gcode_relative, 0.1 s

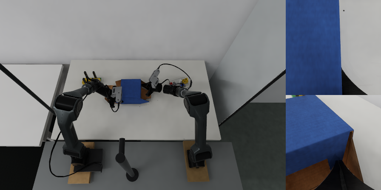R 435 -19 54, 39 81 -45, 90 -44 0, 0. L 325 124 40, -2 -56 -83, -100 -1 3, 2. Camera -160 -27 1014, 48 1 -88, 3 -100 0

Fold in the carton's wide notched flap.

T1 G91 G1 X0.1 Y-0.4 Z-0.1
T2 G91 G1 X0.0 Y0.4 Z0.0 A0.0 B0.0 C0.0 S0.0
